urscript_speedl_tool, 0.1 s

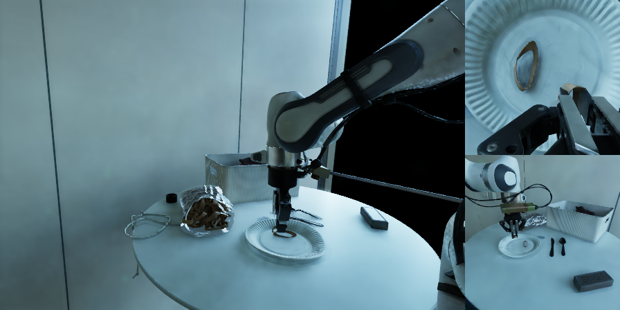R 141 284 584, 3 100 -1, -5 -1 -100, 16. Camera 343, 1 16 99, 100 -4 0

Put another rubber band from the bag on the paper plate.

speedl(in_tool([0.005, 0.007, 0.041, 0.02, -0.01, -0.01]), a=5)
rq_move(255)
